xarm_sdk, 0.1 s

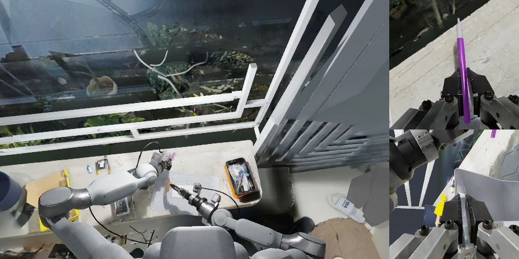R 366 109 140, 55 79 -27, -1 -32 -95, 9. L 528 130 67, 51 -26 -82, -46 -89 -1, 7. Camera 52 10 1366, 45 -1 -89, -1 -100 1
right.set_servo_cartesian([365.7, 109.3, 139.7, -106.1, -9.9, -32.3])
right.set_gripper_position(74)
left.set_servo_cartesian([527.8, 129.5, 67.4, -179.3, -35.2, -27.9])
left.set_gripper_position(60)

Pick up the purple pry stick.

right.set_servo_cartesian([364.6, 87.5, 127.8, -104.8, -8.8, -32.9])
right.set_gripper_position(0)
left.set_servo_cartesian([527.1, 129.1, 66.8, -179.4, -35.1, -27.9])
left.set_gripper_position(0)
